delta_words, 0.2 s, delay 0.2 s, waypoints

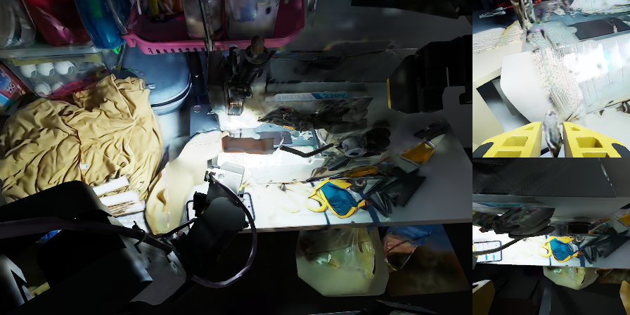R 257 239 233, -4 88 48, 100 0 9, 94. L 2 526 234, 24 43 87, 96 -1 -27, 14. Camera 639, 3 87 50, 100 -3 0

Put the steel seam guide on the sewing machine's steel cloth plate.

R right 0 open 1 L left 48 up 31 away 6 tipaway 4 cw 25 tipleft 4 close 4
